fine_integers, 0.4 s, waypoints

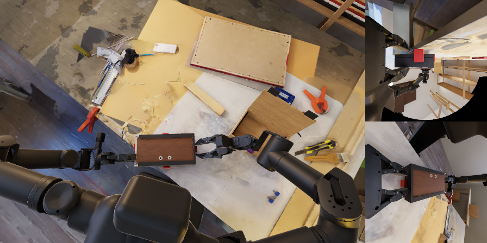R 320 -63 57, -30 70 -64, 92 40 0, 44. L 181 190 33, 39 -92 0, -1 -1 100, 61. Camera 158 -38 957, 27 9 -96, 36 -93 1
32046,-6261,5680,-12868,-19583,-6004,4401,18138,19018,3298,15518,3081,3203,6147

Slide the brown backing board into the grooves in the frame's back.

32253,-6687,6604,-12862,-19581,-6010,4444,17858,19243,3454,15488,3097,3143,6201
